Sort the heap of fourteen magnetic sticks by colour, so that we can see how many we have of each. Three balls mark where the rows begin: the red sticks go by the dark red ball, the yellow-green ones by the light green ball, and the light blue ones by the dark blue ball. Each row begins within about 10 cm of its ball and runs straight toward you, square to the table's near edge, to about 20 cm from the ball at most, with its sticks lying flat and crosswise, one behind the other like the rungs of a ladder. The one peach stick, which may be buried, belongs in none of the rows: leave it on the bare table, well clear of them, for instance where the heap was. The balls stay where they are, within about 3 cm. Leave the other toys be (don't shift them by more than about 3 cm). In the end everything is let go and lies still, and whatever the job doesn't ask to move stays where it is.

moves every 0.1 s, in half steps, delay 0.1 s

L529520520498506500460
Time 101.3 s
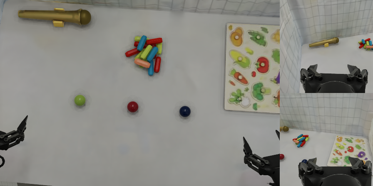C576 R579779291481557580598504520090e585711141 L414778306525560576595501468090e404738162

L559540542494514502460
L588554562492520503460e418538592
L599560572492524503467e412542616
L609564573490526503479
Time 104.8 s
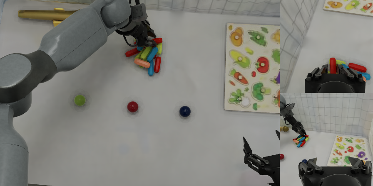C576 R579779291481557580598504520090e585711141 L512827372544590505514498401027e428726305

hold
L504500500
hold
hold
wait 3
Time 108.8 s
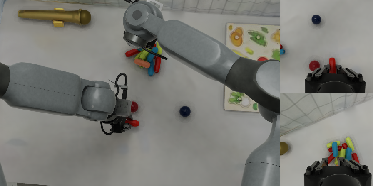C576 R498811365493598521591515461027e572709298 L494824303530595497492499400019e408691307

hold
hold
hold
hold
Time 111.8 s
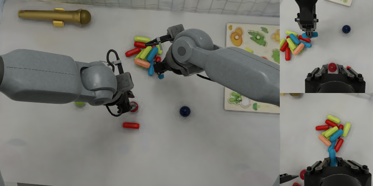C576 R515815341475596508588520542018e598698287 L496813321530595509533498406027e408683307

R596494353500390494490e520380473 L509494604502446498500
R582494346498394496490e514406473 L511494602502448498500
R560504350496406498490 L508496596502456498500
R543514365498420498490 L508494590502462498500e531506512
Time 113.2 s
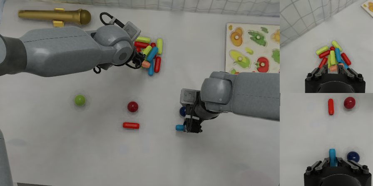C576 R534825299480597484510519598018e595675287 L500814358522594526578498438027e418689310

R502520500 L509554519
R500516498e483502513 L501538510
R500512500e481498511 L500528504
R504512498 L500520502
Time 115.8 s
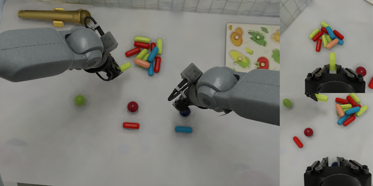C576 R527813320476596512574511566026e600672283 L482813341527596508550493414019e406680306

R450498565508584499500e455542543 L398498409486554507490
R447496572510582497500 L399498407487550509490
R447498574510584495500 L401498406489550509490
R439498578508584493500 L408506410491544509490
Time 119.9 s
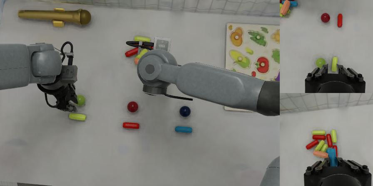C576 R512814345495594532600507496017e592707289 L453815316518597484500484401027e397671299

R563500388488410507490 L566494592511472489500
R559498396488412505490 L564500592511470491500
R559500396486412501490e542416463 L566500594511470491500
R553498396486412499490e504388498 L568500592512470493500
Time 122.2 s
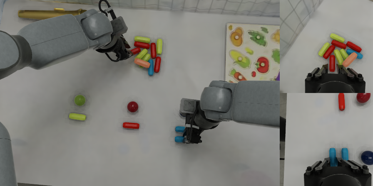C576 R534830291480596478510524597017e599681286 L492827363532594513543498410027e421695311

R500508500 L500520502
R500504498e490496507 L500508500
Re490494507
hold
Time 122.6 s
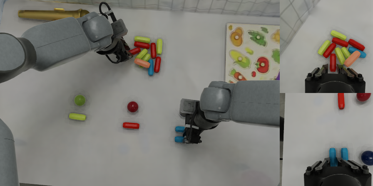C576 R534831291480595478510524597017e597682287 L492831364532594513543498410027e422698311

R500498504
R500498504
hold
hold
hold
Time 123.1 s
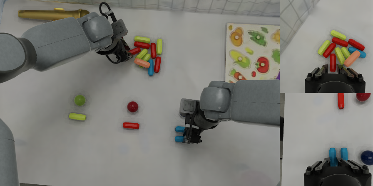C576 R534831291480596478510524597017e597681288 L492831363532594513543498410027e422698311

hold
R500498500500500500514 L500500500500500500473
R500498500500500500510 L500500500500500500473
R500476504500500500508 L500474500500500500483
R501456508e492456497 L500448500500500500484
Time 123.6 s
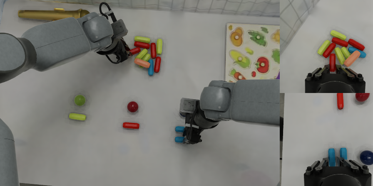C576 R534830292480596478510524597026e597680287 L492831363532594513542498409017e421697311

R490424533502528502500e518442473 L500412474502508500484
R484404553504552504500 L500394446502516500490
R470430584509574507500 L501430394498526500490
R461468607513586509500 L498474358498530500490
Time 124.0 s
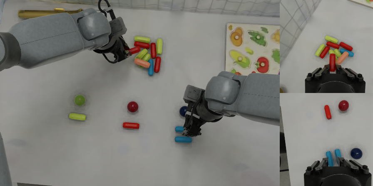C576 R532817299475596486534523591026e601672282 L492815357532594512535500406017e415686310

R461492603511588507500e512524497 L497502334496532500490
R462500595511588507500e491522513 L499500336498534500490
R462500597512586501500 L499496340498534500490e463492484
R460502591510586501500 L497496338496534500490e465500484
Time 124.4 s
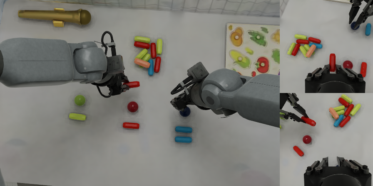C576 R525814322470594515583518553026e604677281 L491814327533594505513500401017e408679307

R450502596510584501500 L498506346498528498490
R449504600508582499500 L498518350498526498490
R448504588506558500500 L495548398496516500490
R449504576504536500500e446562536 L500570448496508500490
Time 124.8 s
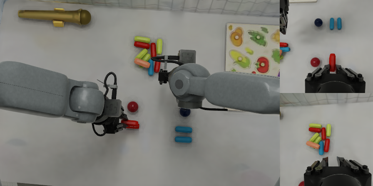C576 R519814342487593535599515497026e595686289 L491817300534594498494500400017e405682305

R471504544502516500500e475546516 L499548488
R479504511 L496518500
R494504496 L500500506
R496500498 L500498504
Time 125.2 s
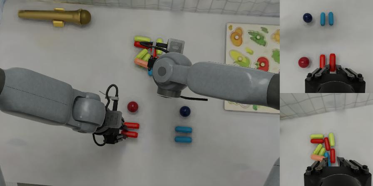C576 R515815350491592538598515486026e589692293 L490824295533594495491498400017e407687307

R496500500
R496500500
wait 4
R501526520 L502512502
R503554542500502500500 L502524502
R506572536 L500528500
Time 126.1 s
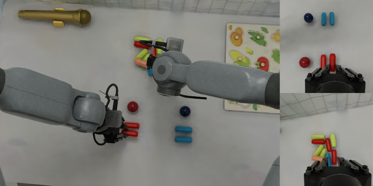C576 R514817353490592538598516486026e588694293 L490825296534594496492499400017e408688307

R507576516e484568501 L500524498
R504562500e496560494 L498520498
R502544494 L498518498
R502520498 L498510500
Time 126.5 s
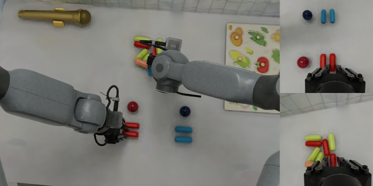C576 R515830356491592538598515486026e585704294 L491829296534594496492499400017e409691308

R500506500 L500506498
hold
hold
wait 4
R500500500500502500473 L500498500500500500514
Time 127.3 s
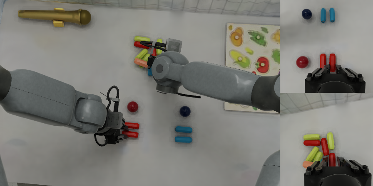C576 R515831356491592538598515485026e585706294 L491830296534594496492499400017e409692308

R500500500500502500473 L500496500500500500511
R500476498500500500483 L500498500500500500508
R502450498500500500483 L500500500
R514414477500480498483 L500476500
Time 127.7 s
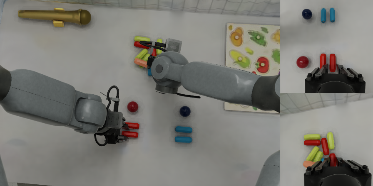C576 R514829356492592537598515485018e587704293 L491830296534594496492499400027e409691308

R531396454502458496490e583428456 L500448500
R548430411502440494490e602436435 L480416523502480498500
R552470376502432496490 L461400547504460498500
R530498350500426494490 L444434586506444500500
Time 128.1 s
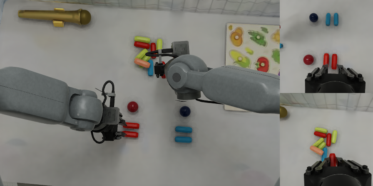C576 R518814343481592534597512520018e599693286 L487819299534594500502499400027e403685305

R508500347501422492490 L441472612506436500500
R464498356504418494490 L455496635506426502500
R441498364504418494490 L480498650508422503500
R416500377504418494490 L528496644508422503500
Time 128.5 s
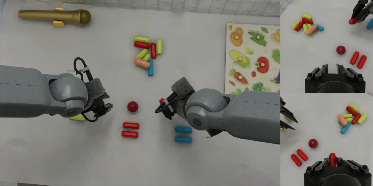C576 R516814315470593522571507570018e606687280 L477813323528594519549503413027e393685299

R398500387504418496490e411464570 L559498638506422504500
R387508399504424498490e383472582 L596498622506426504500
R388516411506430496490 L606498613506426504500
R424544441504456498490 L621496594504432504500
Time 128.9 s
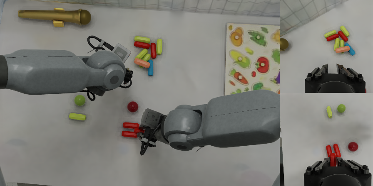C576 R496815294464593507524502597018e592683291 L489813348508594533588509453027e410695307

R460570469500480500490 L618498588504434504500
R491554487e461526519 L605500573504452502500e633578503
R499522492e475502510 L586504558502468502500e605576489
L538508532498482500500
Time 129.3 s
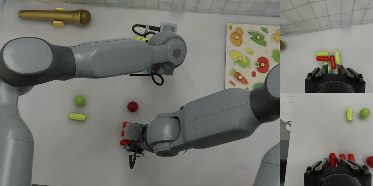C576 R488824288464593502510502599018e579688298 L512813363492593536599513489027e438707312

L515502513500494498500
L494500506
hold
hold
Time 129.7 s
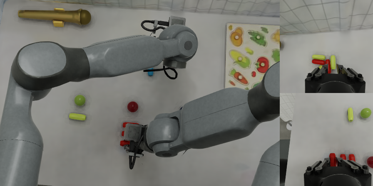C576 R488824288464593502510502599018e578687298 L515814366490593535599513494027e445712311

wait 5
R502510500 L499528520
R502520498 L501556540500498500500
R502524498 L496566536
R500522496 L496560524e531558478
R500518498 L495544512e515558479
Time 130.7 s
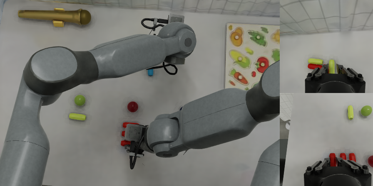C576 R488827288464593502510502599018e578689298 L516823372491593536599512494027e449717309

R500516498 L500534498
R500514498 L504522500
R500514498 L504520502e504554474
R500508498 L502514496e503544480
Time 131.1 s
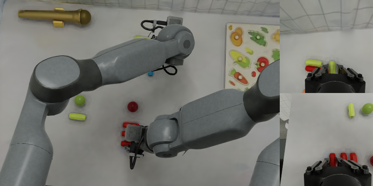C576 R488830288464593502510502599018e577691299 L515829373490593536599513494027e450725306

R500504498 L503510490496496498500
L500498500
hold
hold
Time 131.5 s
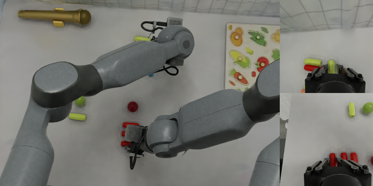C576 R488830288464593502510502599018e577691299 L515831372490593535599512495027e450730303

hold
R500500500502500500514 L500500500500500500473
R500498500502500500510 L500500500500500500473
R500482496500500500508 L500476500500500500483
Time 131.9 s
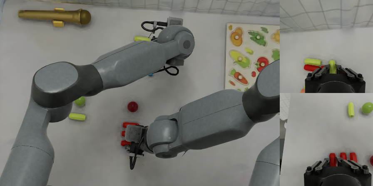C576 R488830289464593503510501599022e577691299 L516831372490593535599512495018e450730304

R500466498 L500450500500500500483
R505432512500510500500 L483414487498518496483
R510408523502520500500 L462396470495536492490
R528424560502538502500 L426428441495552488490
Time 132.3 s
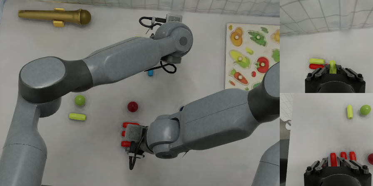C576 R490823288465594503515502599026e580687297 L512820370493594534599512487018e440726305

R546454587502550502500 L414468412491562487490
R557480606504560500500e550488473 L398498389487568489490
R554490611504564502500e537500479 L400496390487572489490
R550494613502566502500 L398494391485574493490e405338486
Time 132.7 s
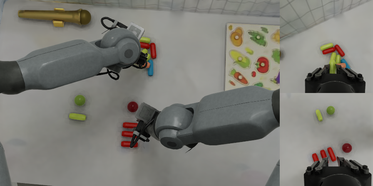C576 R498815304468594516548502587026e589682292 L495814354516595526584500446018e406713303

R548496613502568500500 L390498387484574497490e426364477
R538496612502568500500 L388500383482574499490
R531498610502566500500 L392502381480570501490
R526498615502564502500 L408500380482566501490
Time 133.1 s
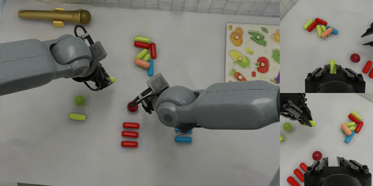C576 R507814326480593529584501555026e592686291 L475813332527596502544490411018e391690298

R518498613502562502500 L410498380482564501490
R512498611500554500500 L418508377482558503490e491450487
R503498606500548500500 L424516383486552505490e498464494
R498498590502534500500e463532519 L452544417490532503490
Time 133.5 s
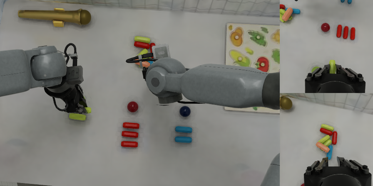C576 R512814347493593535599501516026e586691294 L458814309522596480502479402018e386681294

R495500571502520500500e471532512 L481566455494512500490
R496504534500508500500 L493548484
R499502512 L496516494
hold
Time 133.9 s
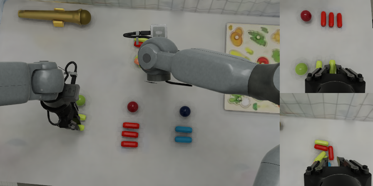C576 R511814359498593537600501503026e581695297 L453823300519595475493476403018e388684296

hold
hold
R499526520500496500500 L498512502
R497554540500492500500 L496526502
R502572534 L496528498
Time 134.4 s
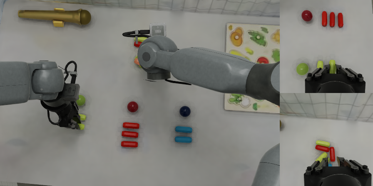C576 R510817362496593537600502505026e580697297 L453824300519595475492476403018e388685296

R505576516498498498500 L498522496
R502560500 L500518498
R504544498e494536496 L500516498
R500522498e502524496 L500510500
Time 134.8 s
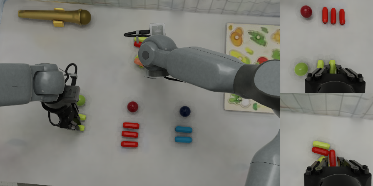C576 R511829365496593536600501507026e575704298 L453829300519595475493476403018e389687297

R500510498 L500504500
hold
hold
hold
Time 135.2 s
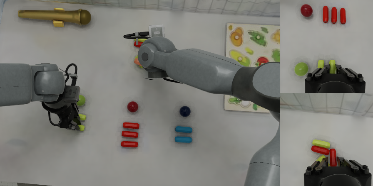C576 R510831365496593536600501507026e575707298 L453830300519595475493476403018e390688297

hold
R502500500500500500473 L502498498500502500514
R502500500500500500473 L502498498500502500510
R502472500500500500482 L500482502500500500508
R500446500500500500483 L500464506
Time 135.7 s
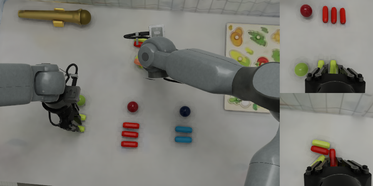C576 R511831365497593536600501507017e576706298 L453829300519595475492476403026e390687297

R490412471502480502483 L507432518502502500500
R482396439502462502483 L516410523504504498500
R477432391500446500490 L542428553508508493500
R475472367500438500490e562464470 L561458576509510491500
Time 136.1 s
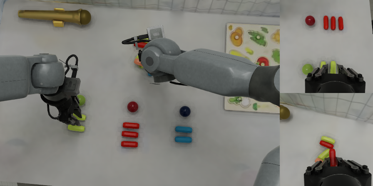C576 R507816356489593535597501526017e583697296 L456816305519595476489478403027e389680296

R475500343498432500490e552474472 L568482592511512491500
R473500343498432500490 L569492596511512491500
R473500343498430498490 L569496596511512491500
R471500344500428498490 L569496600511512491500e546532529
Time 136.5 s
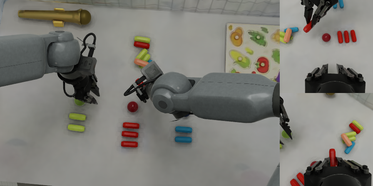C576 R501814327474593526573501568017e592690291 L470812321524595481480486403027e398680302

R474500345500430498490 L567496600511512491500e544538525
R471500344498432500490e469452514 L571496599509510489500
R472508348498438500490e450460525 L569496596509510491500
R474514351500440496490 L562496594510508493500
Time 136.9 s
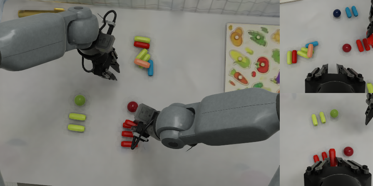C576 R494814297464593512533501594017e591685292 L484811340529594485470494405027e408686307

R481544397498462498490 L549498579506504496500
R490570443498482498490 L540498565504502498500e541536511
R503556478498494498490 L519498539e516526505
R501522486 L507500516
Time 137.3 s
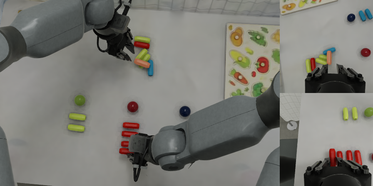C576 R491822281464593503510500599017e582687296 L494810353531594487466498406027e418691311

R500504498
hold
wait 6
R502512500 L520526493
R502526498 L539552485
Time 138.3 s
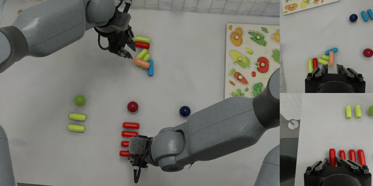C576 R491824280464593503510501600017e581689297 L495811355531594488466499406027e420693311

R502528498 L535568482
R500522498 L519568491e518562499
R500518500 L504552502e506552496
R500516500 L502536500
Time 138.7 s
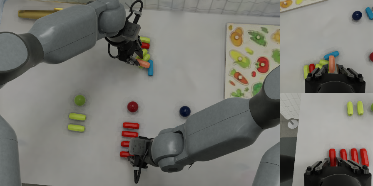C576 R491829280464593502510501600017e580692297 L500823352531594487466499406027e425701311

R502510500 L500514502
L500504502
hold
hold
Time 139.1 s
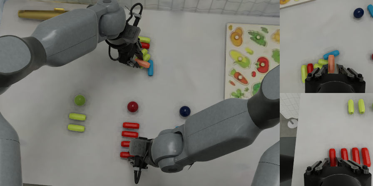C576 R491830280464593502509501600017e579694298 L500827352531594487466498406027e425705311

hold
R500498502500502500514 L502500502500500498473
R500498502500502500510 L502500502500500498473
R498476500500500500508 L500488500500500500483
R500456500 L498476500500500500483
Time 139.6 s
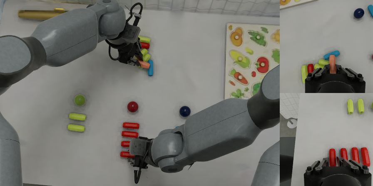C576 R491830280464593502510501600025e580693297 L501826352532594487466499406018e425705311

R504422526500520498500 L494452502500498500483
R511402551500542498500 L488436505
R514428595502564498500 L465442514500492498490e445478490
R526466623500578498500e525490486 L443456522500484496490e431492483
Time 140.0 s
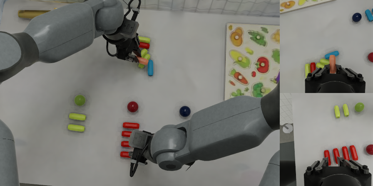C576 R493817286468594508530502595026e585687295 L499817353532594488468499405018e420700311

R531490632500584496500e510508495 L424480525498478496490
R533494632500586494500 L424492525498478498490
R527494628498586498500 L424500527500480498490
R527496627496586498500 L422506529500480498490
